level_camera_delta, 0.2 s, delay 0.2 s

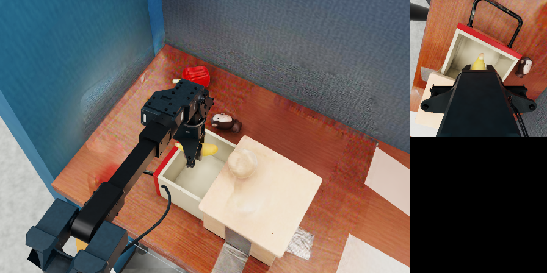R -17 740 405, 0 100 2, 11 -2 99, 22. Camera 879, 0 87 50, 100 0 0

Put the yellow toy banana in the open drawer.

R505549503498501500493
